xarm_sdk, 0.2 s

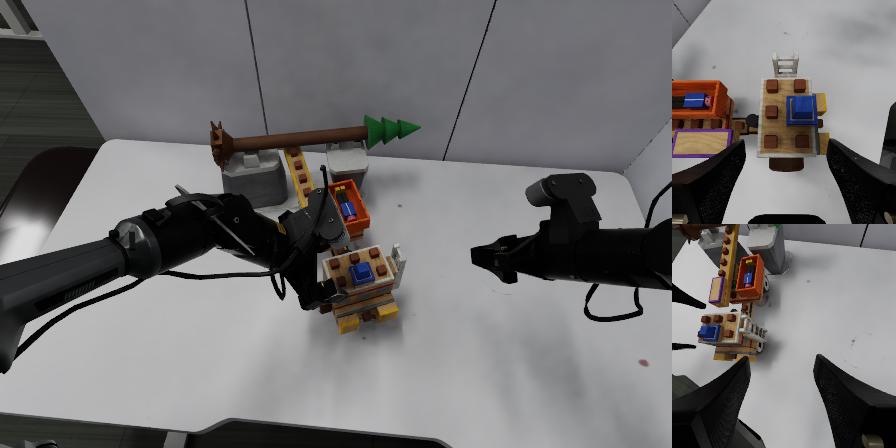R 323 -191 224, 44 50 -75, 44 -85 -30, 60. L 307 32 157, 23 -52 -82, -91 -41 0, 80. Camera 13 -10 697, 57 6 -82, 11 -99 0
right.set_servo_cartesian([323.2, -191.0, 223.8, -157.9, -36.0, 13.7])
right.set_gripper_position(508)
left.set_servo_cartesian([307.1, 31.6, 156.9, -180.0, -34.9, -66.1])
left.set_gripper_position(684)

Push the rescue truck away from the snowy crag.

right.set_gripper_position(513)
left.set_servo_cartesian([311.9, 21.1, 141.8, -180.0, -35.0, -66.2])
left.set_gripper_position(654)
